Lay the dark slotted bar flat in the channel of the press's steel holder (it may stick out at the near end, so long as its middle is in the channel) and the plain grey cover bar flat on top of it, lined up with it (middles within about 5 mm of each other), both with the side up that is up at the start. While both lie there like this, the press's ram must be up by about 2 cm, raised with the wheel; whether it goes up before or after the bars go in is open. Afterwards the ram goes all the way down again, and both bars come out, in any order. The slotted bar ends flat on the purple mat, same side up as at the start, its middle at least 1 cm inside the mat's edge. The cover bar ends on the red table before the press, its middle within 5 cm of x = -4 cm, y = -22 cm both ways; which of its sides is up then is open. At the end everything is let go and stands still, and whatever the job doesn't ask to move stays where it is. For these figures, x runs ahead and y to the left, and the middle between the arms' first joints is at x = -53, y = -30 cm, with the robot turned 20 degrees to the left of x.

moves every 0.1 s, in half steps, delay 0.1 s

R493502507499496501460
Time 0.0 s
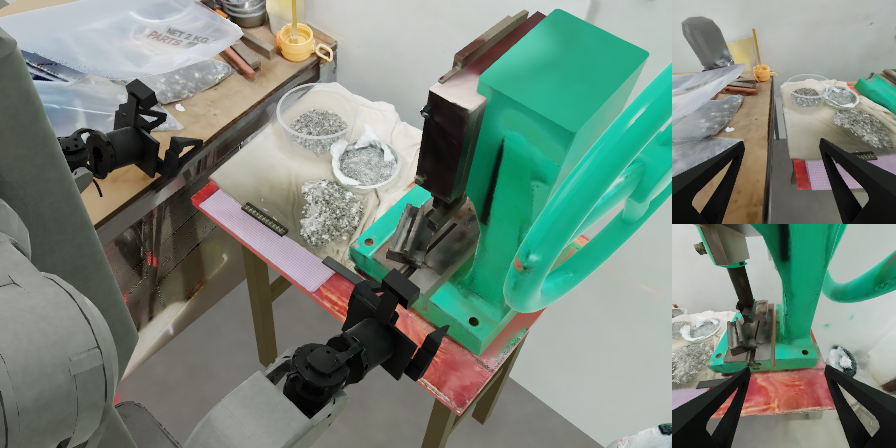C553 R535717380565536567571502430089e421706270 L442719465563537568574500432089e340705343

R488508511494494503460
R472512529491486505460
R460512543489478505479
R456510549486474505495
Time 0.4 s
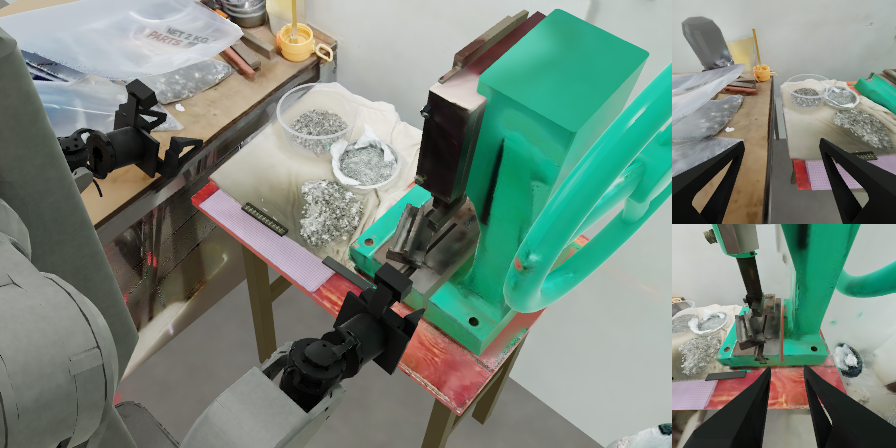C553 R530719384559541570576502435036e423706269 L442719465563537568574500432089e340705343

R457510551484474507500
R469508540489480505500
R469508540490478504500
R462514544487474504500
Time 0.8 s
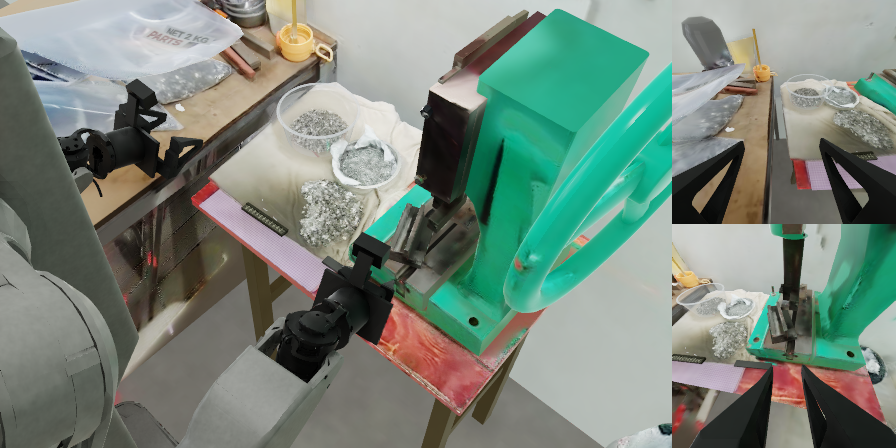C553 R521720394544549575586502449034e431708268 L442719465563537568574500432089e340705343

R468514539489478502500
R473512539490480501500
R465518544487474501500
R469518537490478501500e564504501
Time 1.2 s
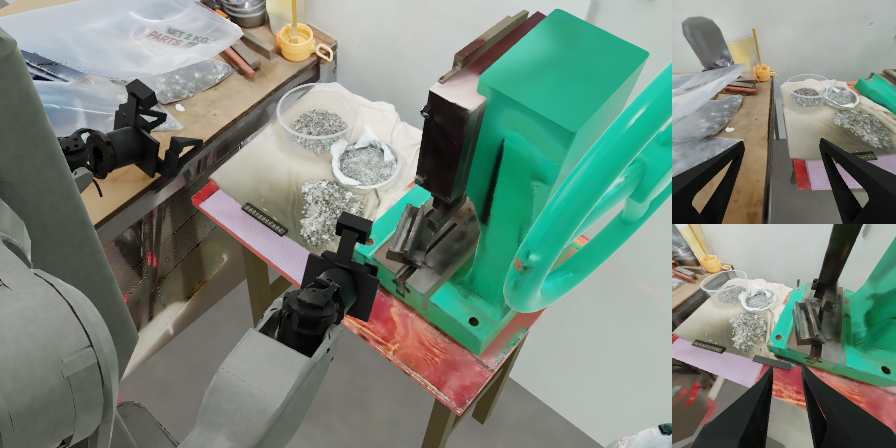C553 R512722403529555578593501464034e441710269 L442719465563537568574500432089e340705343

R478514535493478498500
R470518539490474498500
R472520532490478501500
R480512535493476498500
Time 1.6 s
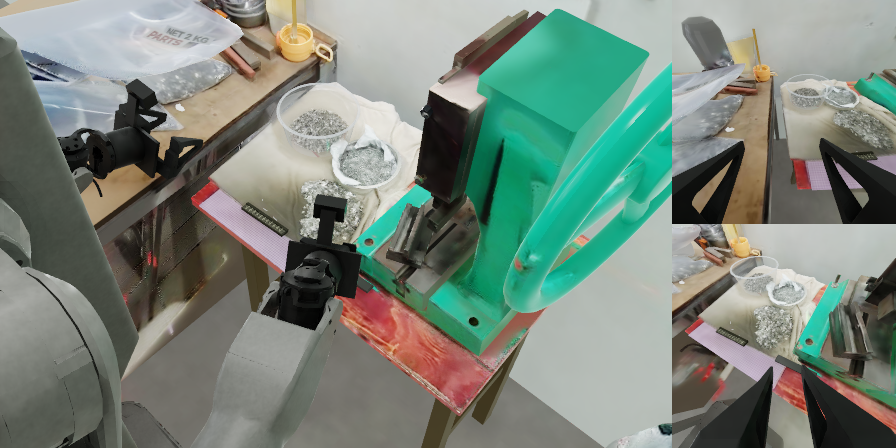C553 R503725411514560579598501482034e454710270 L442719465563537568574500432089e340705343

R473518542493470498500
R469524543492462500500
R485518536494466497500
R493516528497466494500
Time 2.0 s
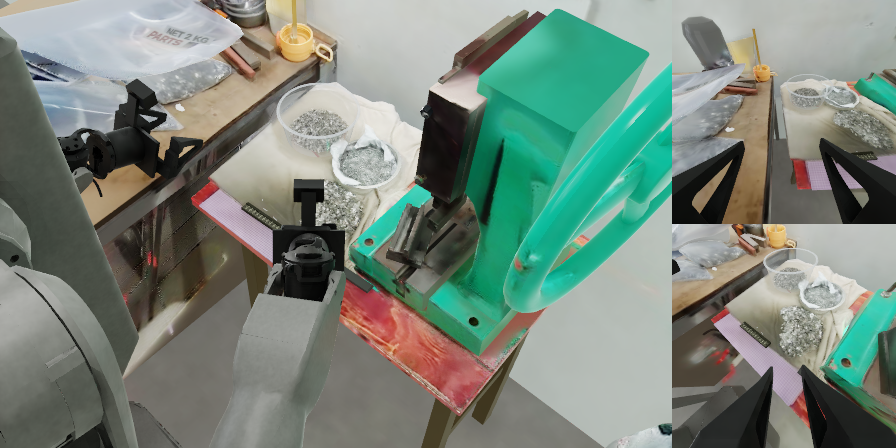C553 R494728420494563578600502505034e468710274 L442719465563537568574500432089e340705343

R492518524499464496500
R489520521497464497500
R495518524497466497500
R495516527499464496500
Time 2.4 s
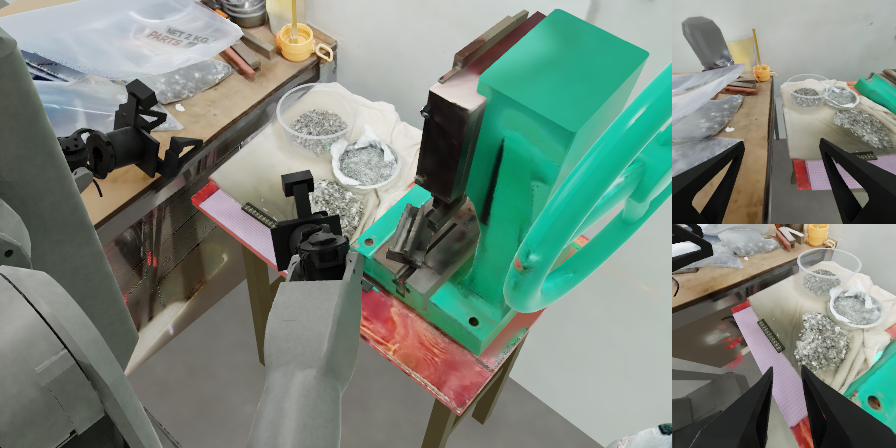C553 R489731425474563573595502532034e484707279 L442719465563537568574500432089e340705343

R495516527499464496500
R496516525500466497500
R498516527500466497500
R493520528500466497500
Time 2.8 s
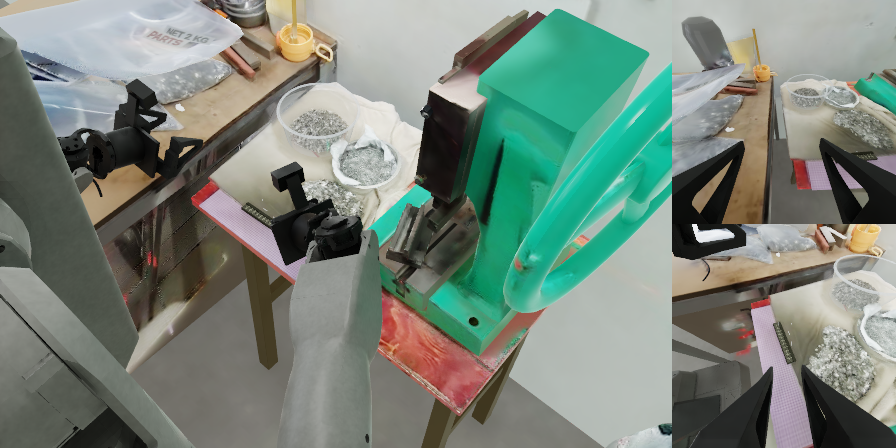C553 R484734430456563564583501556034e496704287 L442719465563537568574500432089e340705343

R493520528500468497500
R504514521500482497500
R502512520500488497500
R495516515499490499500
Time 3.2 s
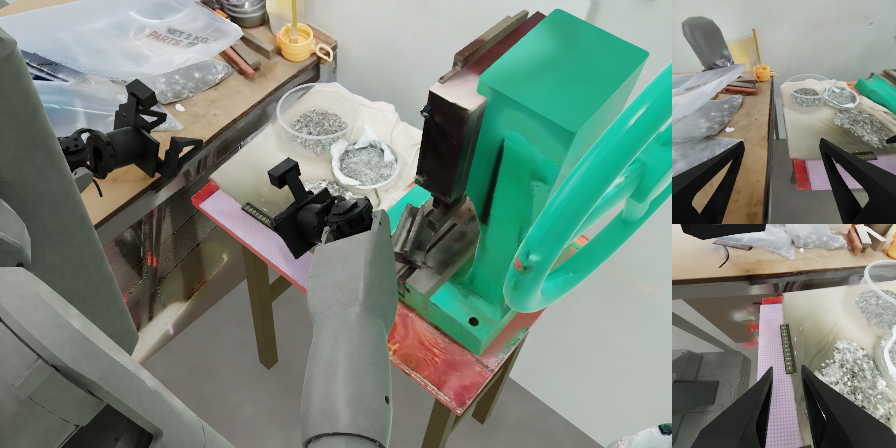C553 R483737434445563555571500571034e502702296 L442719465563537568574500432089e340705343

R494524511499490499500
R497518511500492500500
R500512508
R504510510499496499500
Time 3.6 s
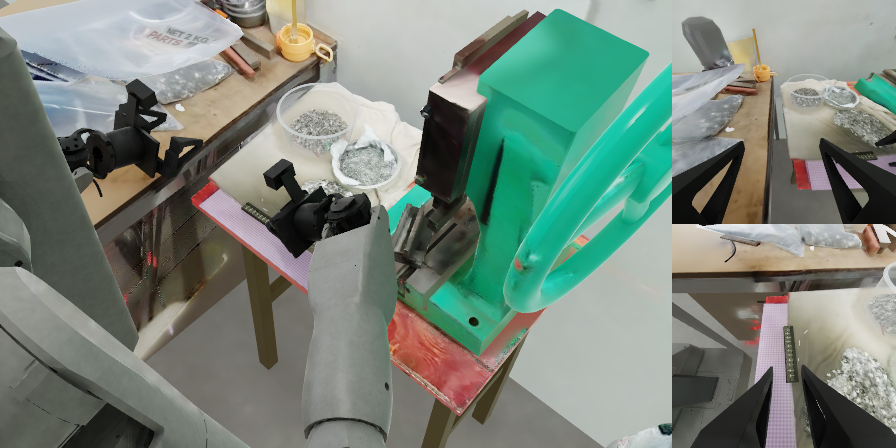C553 R481741436442564551566500575034e503702300 L442719465563537568574500432089e340705343

R500514508
R500516508500496500500
R500514506
R501510501
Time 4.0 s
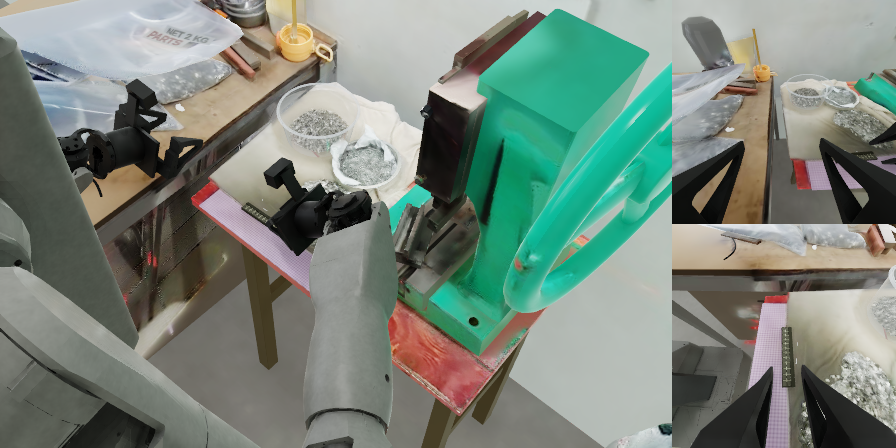C553 R480742437440563549563500577034e503702302 L442719465563537568574500432089e340705343

R503504500
R504504499
R503504500
R503504500
R503504500
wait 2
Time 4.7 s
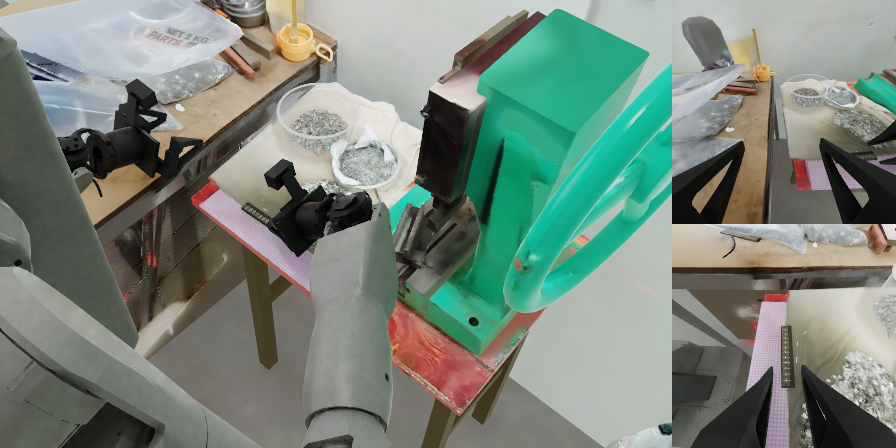C553 R480743437440564549563500577034e503702303 L442719465563537568574500432089e340705343

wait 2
R500508500
R500516500
R499526501
R496534501
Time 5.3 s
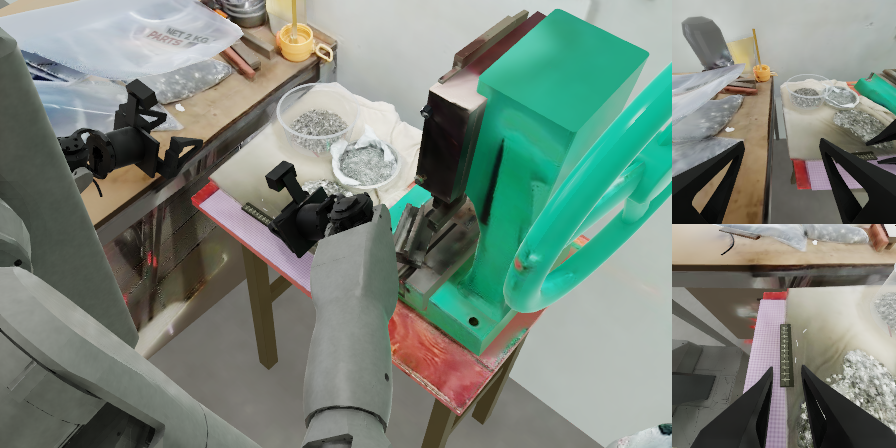C553 R481745438440564549563500578034e502702303 L442719465563537568574500432089e340705343

R496528501 Le484500512
R497518500 Le481498515
R497510500
R500508500
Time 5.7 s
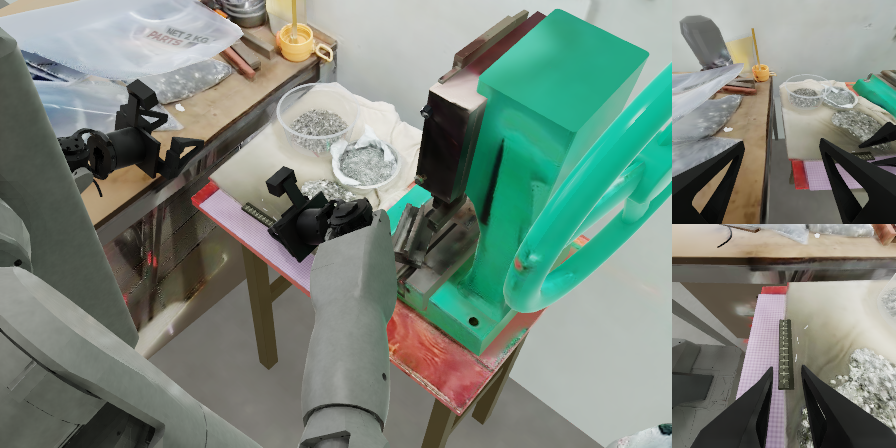C553 R481748438440563549563500578034e501703304 L443719465563537568573500432089e339705344

R500508500499500499466
R500508500499500499466
R504510502500502497480
R503510500499502499483
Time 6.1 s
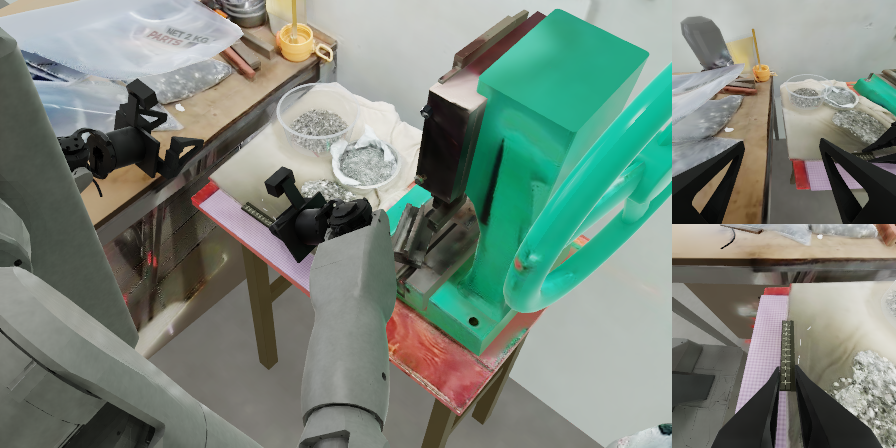C553 R480748438439563548562500579018e501703304 L443719465563537568573500432089e339705345

R503510500499502499483
R503510500500502497483
R503510500
R503510500
R504508502
R504508502
R504500502
R504492502
R507474496499506499490 L509502492499504501460
R509456489500508500490 L517504486500508503460
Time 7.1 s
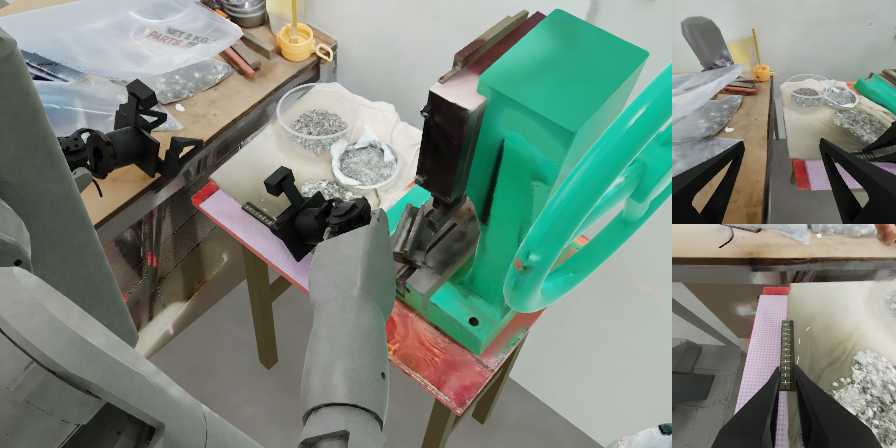C553 R480748438440564548563500578018e501703303 L443719465563537568573500432082e338705345

R515444472501516501490 L536510471498520507460
R527446461501524501490 L551514461497528508480
R511476462499516501490 L533508474498518507495
R508488459499516501490 L533506480500516506500
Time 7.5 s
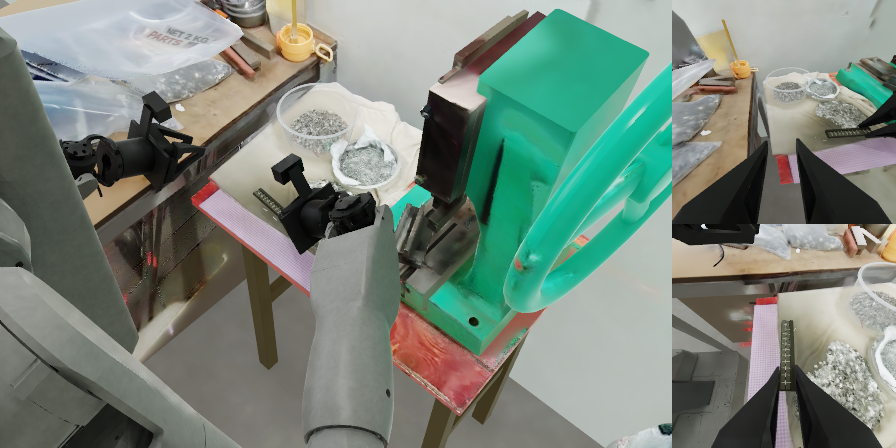C553 R485738434447564556572499569018e502702296 L450721458570541558564501423033e335705349

R517480457500524503490 L546512468500524508500
R516474455503524503490 L552512462500526508500
R520482448499524501490 L549510468500526508500
R519482447499526501490 L551510466498528510500
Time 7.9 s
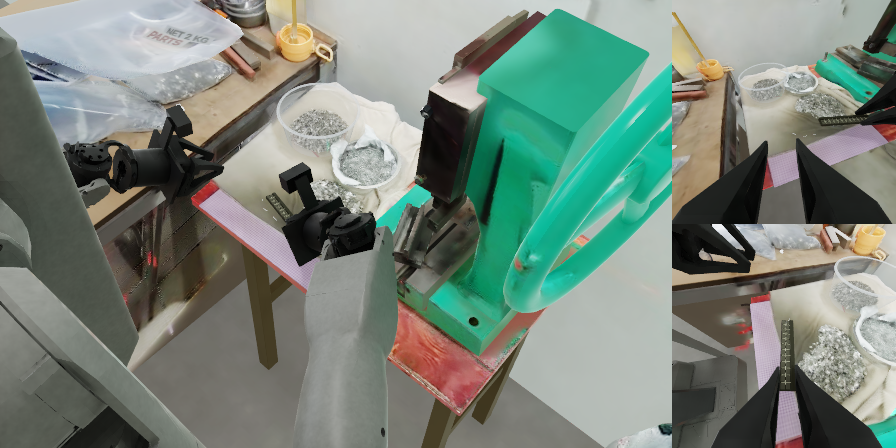C553 R489734428457564564582499557018e498703285 L458724451576545547551503414033e333706356

R514478454500524503490 L548510466498526510500
R513478452500524503490 L548508469500524508500
R517478451500526503490 L552512465500526508500
R513476455500522503490 L551512466498524507500
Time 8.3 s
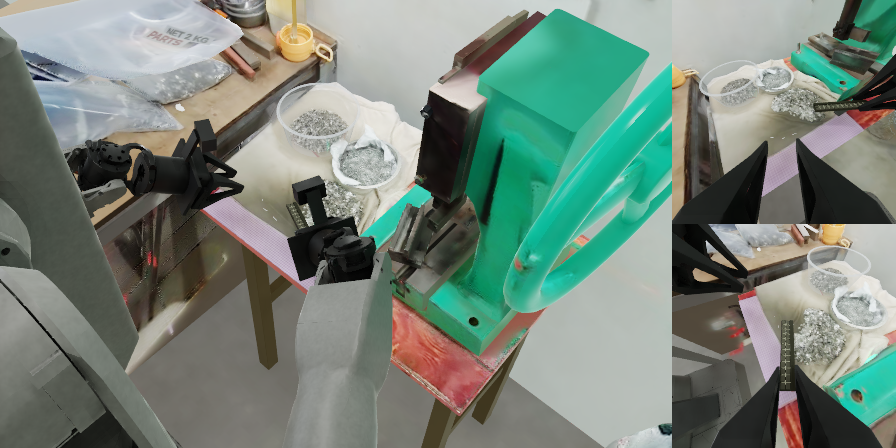C553 R495730419471564571592499539018e493703274 L468727442580551531534504406033e333708366

R513480452500524503490 L549510473500524508500
R516476452501526501490 L552510468498526510500
R514476457501524501490 L551508469500526508500
R509480456501522504490 L550506472501524507500
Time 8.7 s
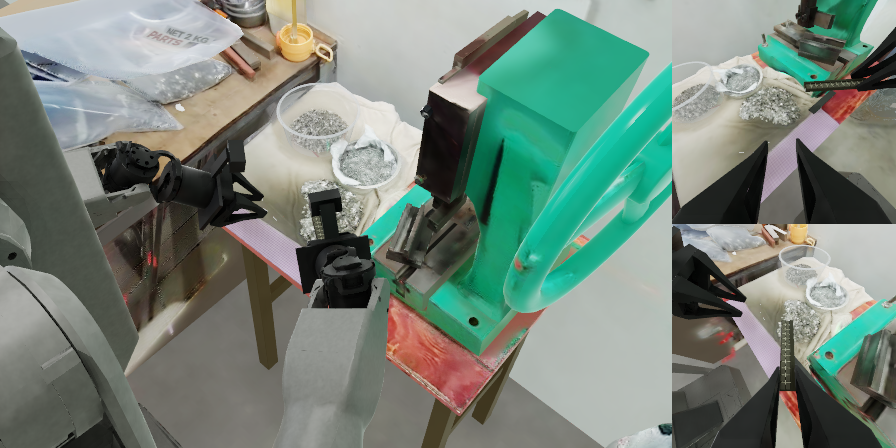C553 R502726410485565575598498521018e484703265 L478730433581556515516502401033e337710377

R513474455501526504490 L553510469500526508500
R516476458501526504490 L549510471498524507500
R515480467501524504490 L552510479500522506500
R522478471503526503490 L555516476500522508500
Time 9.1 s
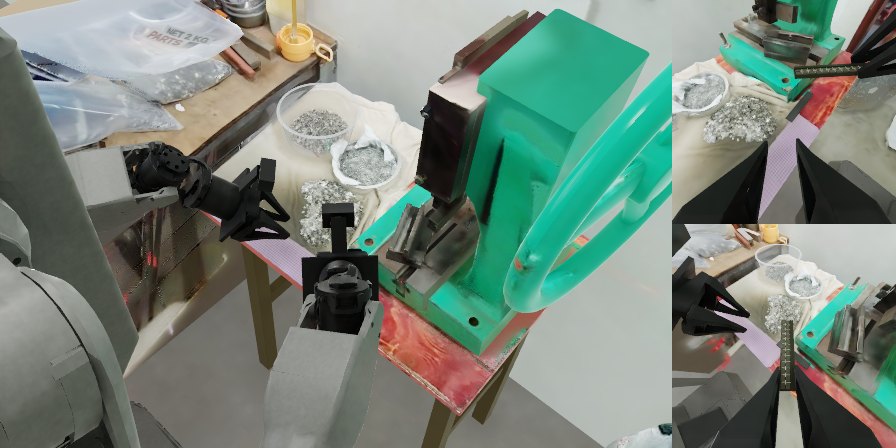C553 R507722402499565576600499503018e474703259 L488733425580560499498501400033e343711388

R522478477501524501490 L550516478500520508500
R534482493503526503490 L550518489501514504500
R545488507503528503490e472518532 L548524499501510501500
R542488513504524502490e483516532 L540524496500508503500
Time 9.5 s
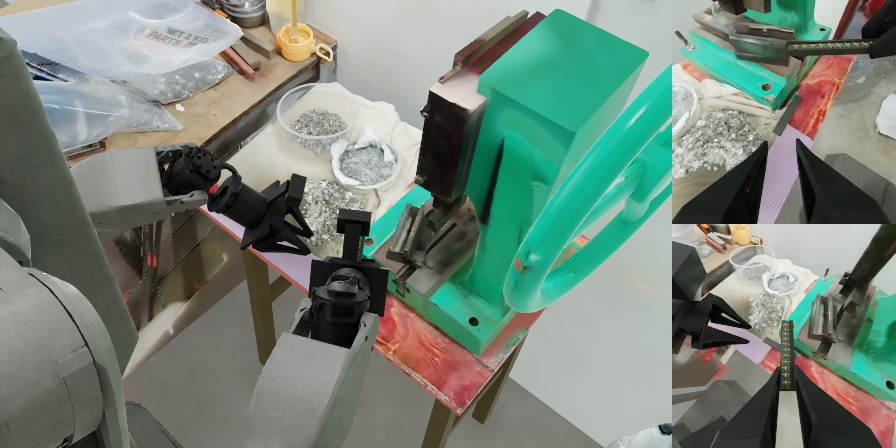C553 R513720398513565575599500483018e465705259 L496738420576564489486500401033e351712396

R532490517503514500490 L530510494
R531494518501512501490 L524500497
R528494518503510500490 L520500495
R524494516503508500490 L517502495
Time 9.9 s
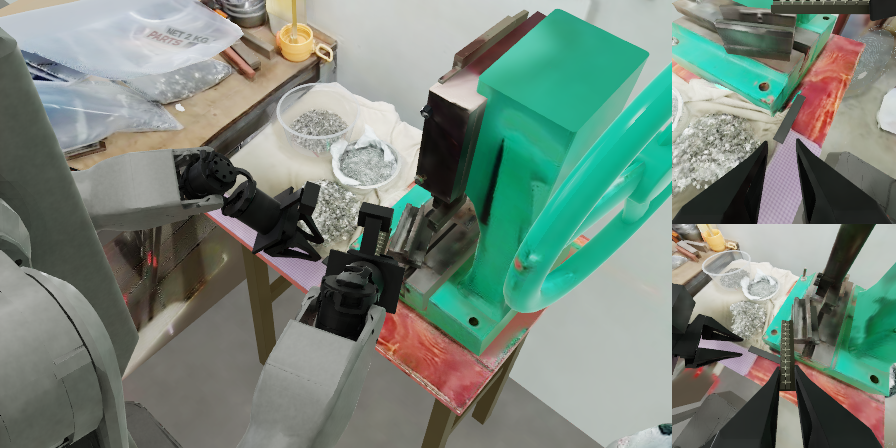C553 R520720401521565573596500472018e462708265 L500742420574566488483501401033e355712399

R519494512503508500490 L517500495
R518492511503506500490 L517494495
R514494512503504500490e517500506 L514492495
R512496510e523498504 L513492496
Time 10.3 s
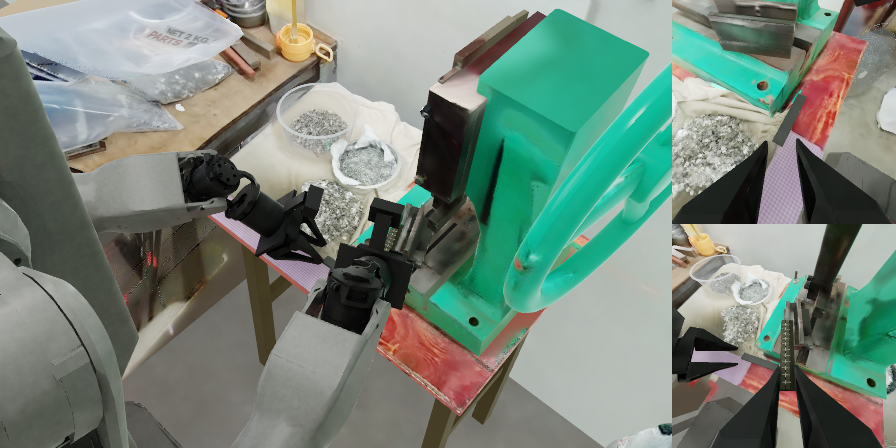C553 R523720403525565572594501467017e461710270 L501743420574566487483500401033e356712398

R512498510501502499490 L510492496
R511498509 L509494497
R504496507 L504496499
R501492504
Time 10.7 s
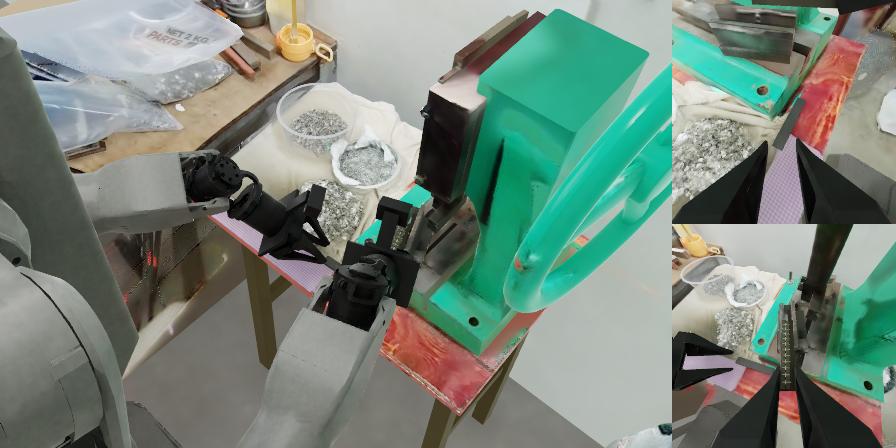C553 R526721404526565572594500465017e463710270 L502742420575565487483500401033e357712398

R498492504
R498492504
R500492503
R499494501
hold
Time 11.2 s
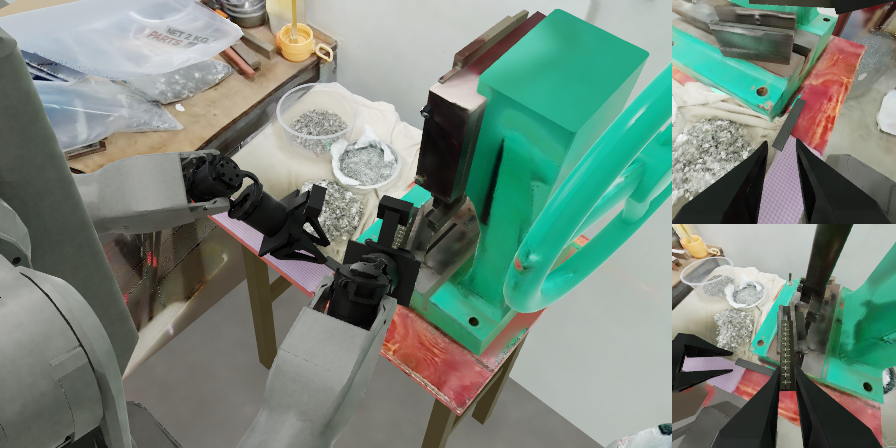C553 R526721404527564572594500465017e463710271 L502742420575565487483500401033e357712398

hold
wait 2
R499510501 L503502500500508500500
R497518506 L503506500500516500500
R497524503 L504510507501528499500
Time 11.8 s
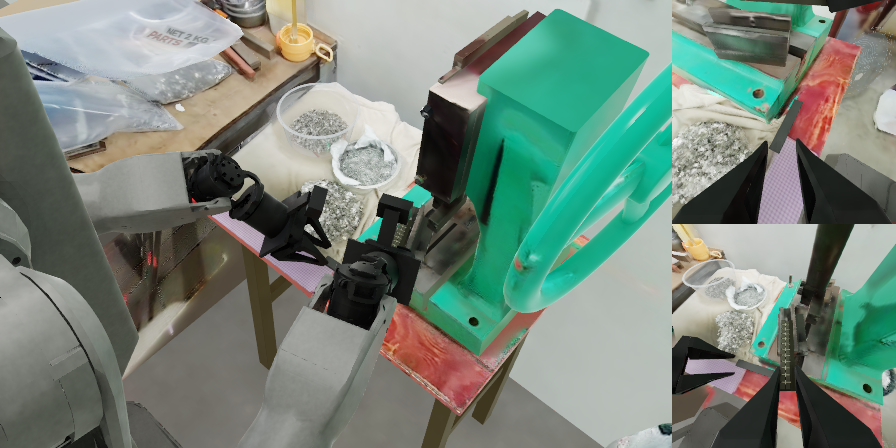C553 R526721405527563573594500466017e463710271 L503742418575564483479499402033e358712400

R497524500 L499516517503534500500
R500520497 L496520528506536503500
R500518497e512496489 L499516528506536503500
R503516497e519494488 L502516523504532502500
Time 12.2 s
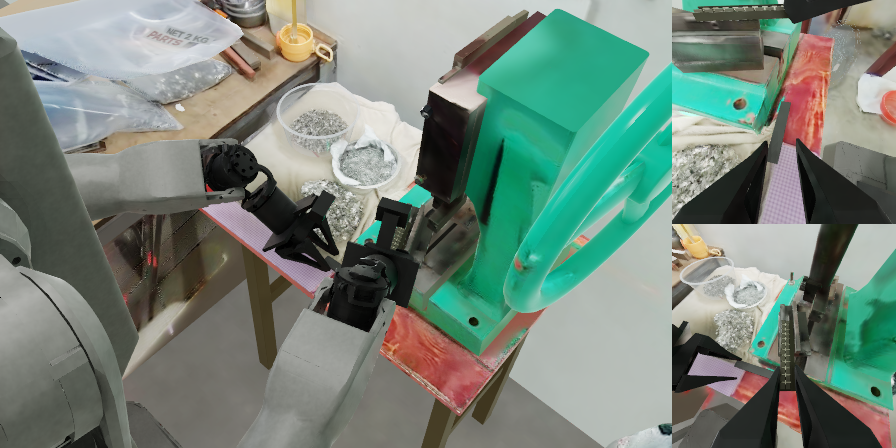C553 R526723405527563573594501465017e463710271 L505744417569564465455499411033e362709411

R506512495 L504518521503524500500
R514508492 L504524513501512501500
R514506492 L503528506
R509508495 L500526500
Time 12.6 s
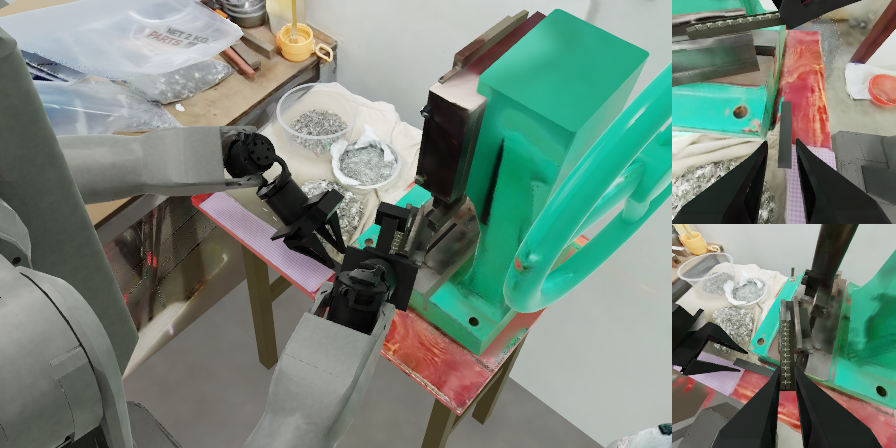C553 R526725405526564573594501466017e465709269 L507746419563564456443500418033e367706419

R504510496e520492489 L499520499
R501514499e522492488 L499510499
R501514499 L499508499
R503512497 L499508499501500501467
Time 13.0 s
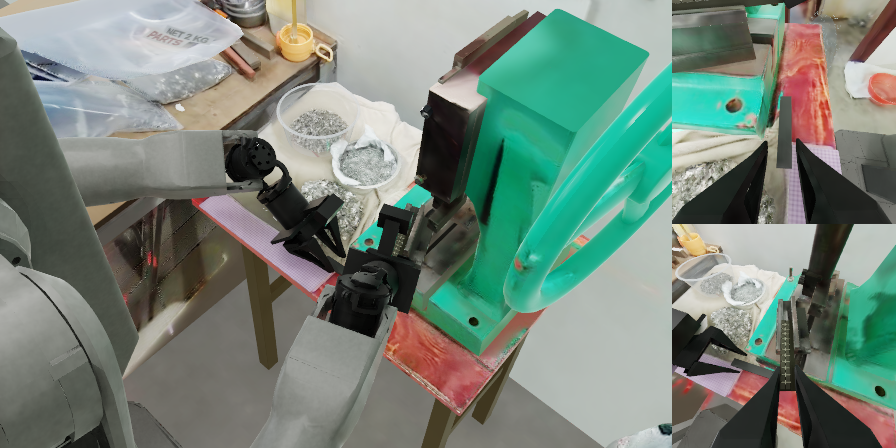C553 R527726405526563573594501466017e468708267 L507749419563564455442500418033e367706419

R499508499 L497508500501500501467
R497508497 L497508503501498501482
R497508497 L496508501501498501484
R499508499 L497508503501498501484
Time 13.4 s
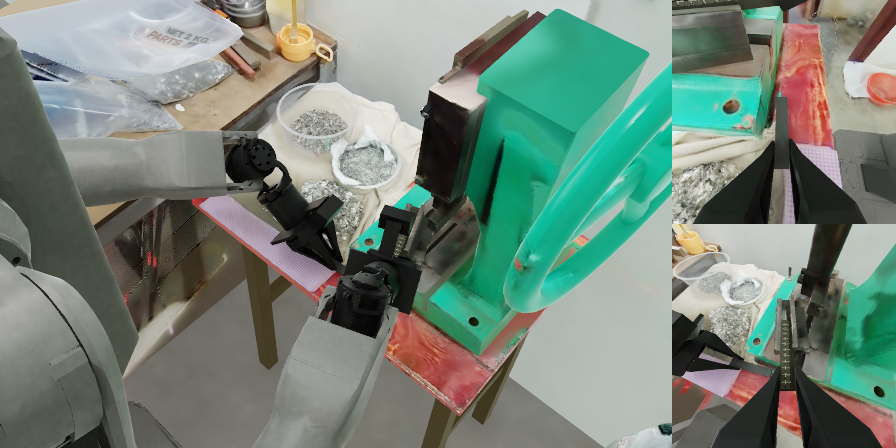C553 R527726405527563573594500466017e468708267 L507749418562564455442500419017e367706419

R499506499 L497506503501500501484
R499506499 L499506501
R499506499 L499506501
R499504499 L497504503
R500504497 L497504503
L496500501
L494494500
L487480501
Re522492491 L483468499500504500490
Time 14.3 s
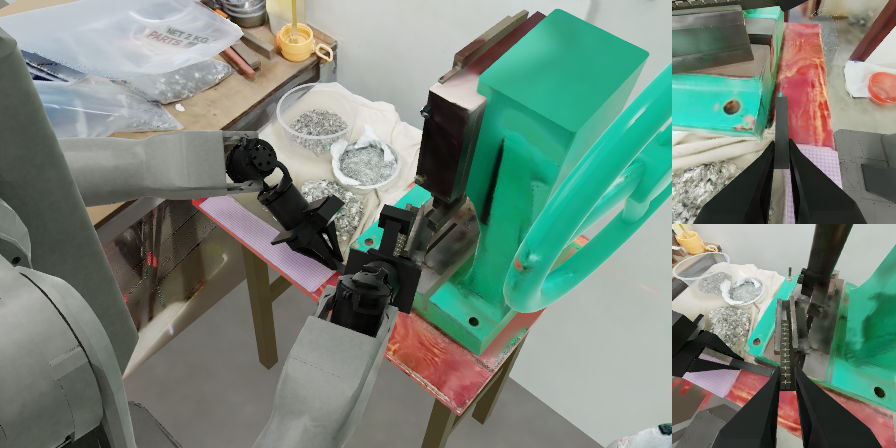C553 R527726405527563573594500466017e469708267 L507749418562565456442500418017e367706420

Re527490488 L462460509499512499490
L446456521499518499490
L435468533500520497490
L439476538500520497490
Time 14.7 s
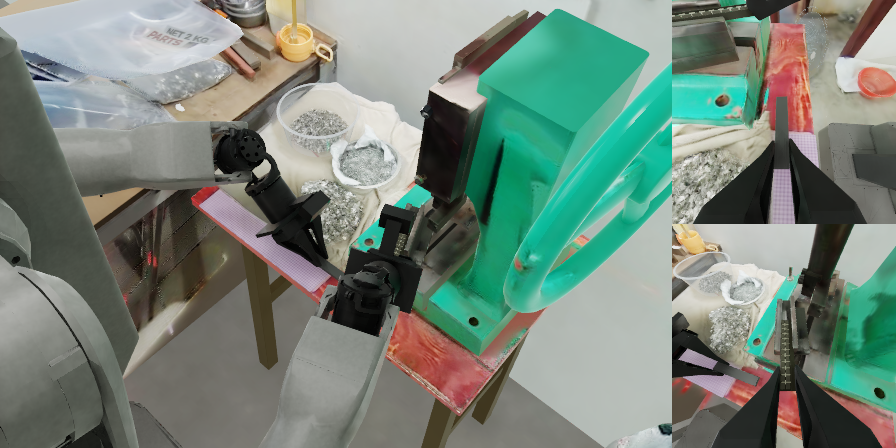C553 R527726405526563573594500466017e472707266 L499745418557566451436499423017e362704423

Re523490489 L451480532500518497490
Re529488487 L467480523500514497490
L475482518499512496490
L477484513497510497490
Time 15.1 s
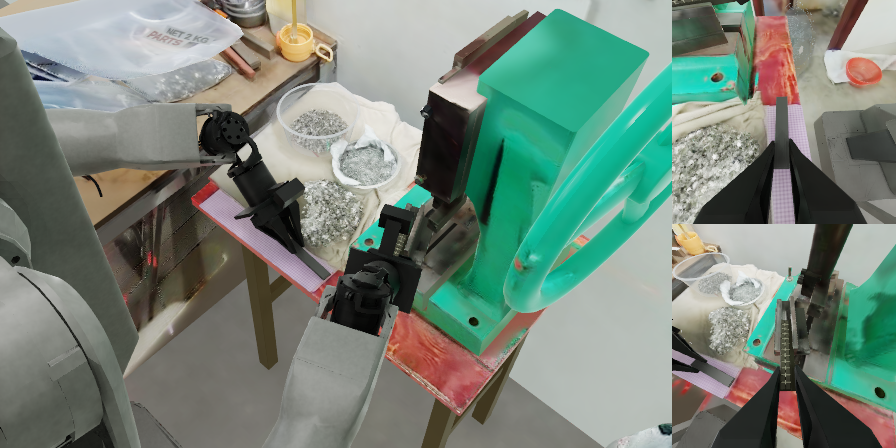C553 R527726405526563573594500466017e474706265 L490744423552566446428499430017e356701429

L478488515499508499490
Re527490491 L481488515500508497490
Re533486488 L483488514500508497490
L485488511499506499490
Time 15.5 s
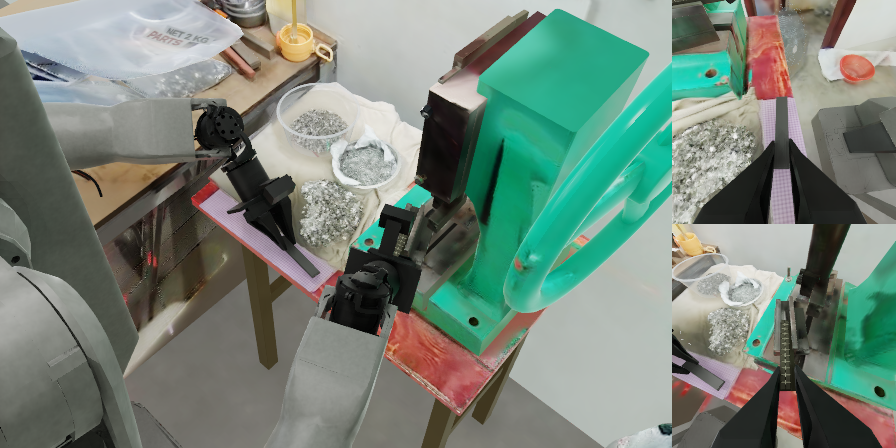C553 R527726405527563573594500465017e475705264 L487744424549566443425499434017e355699430

L487490509499506499490
L488494508497506497490
Re529488490 L491492508
Re529488490 L494490505
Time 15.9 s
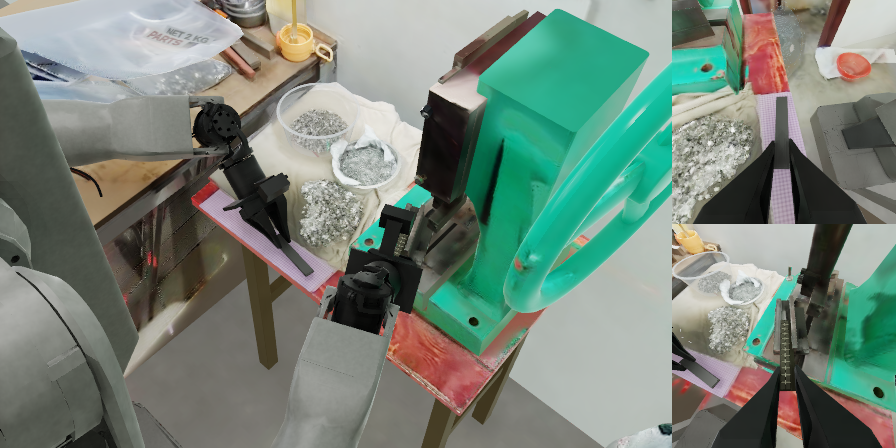C553 R527726405527563573594500465017e478704263 L485745426548565442423499436017e354699431

L497486503
L497486503
L500490503
L500492503
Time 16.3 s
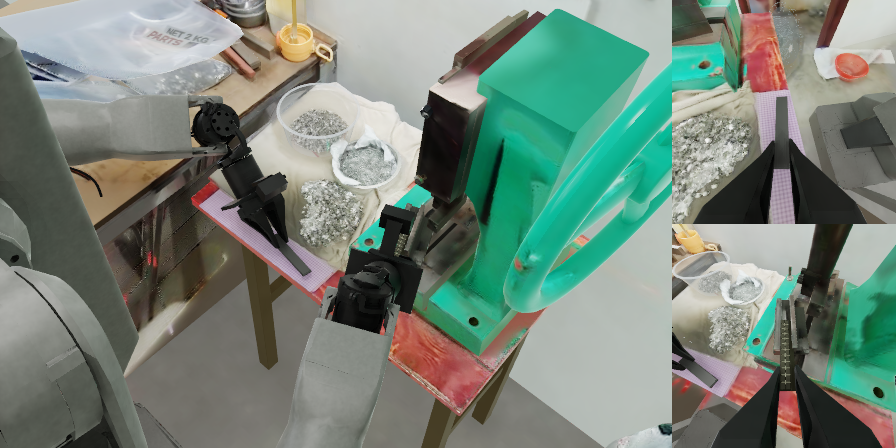C553 R527726405526563573594500466017e481703262 L484745426547565441423499437017e353698432

L501492501
L501496501
hold
hold
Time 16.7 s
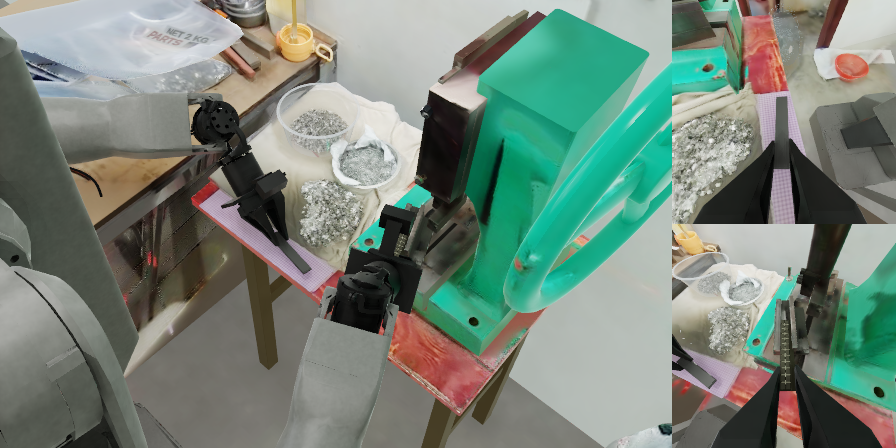C553 R527726405527563573594500465017e481703262 L484744426548565441422499437017e353698432

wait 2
R497498506
R494494511
R497496514
R500498514
R501500516e529492508
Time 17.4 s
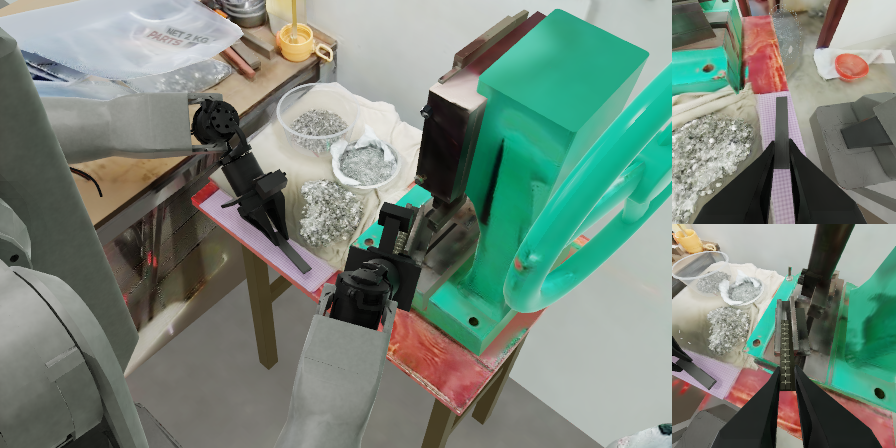C553 R527726406527564572594500465017e482703263 L484744426548565440422499437017e353698432

R501500510e535488500
R503500503
R509498497
R510500499
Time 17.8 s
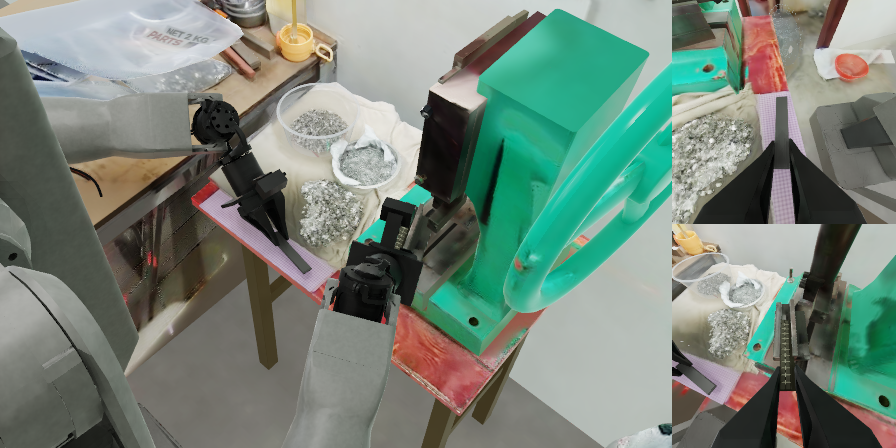C553 R528726408526564572594500466017e486702264 L484744426548565440422499437017e353698432

R507498499e520490495
R506498500e520490495
R504500496
R506500497
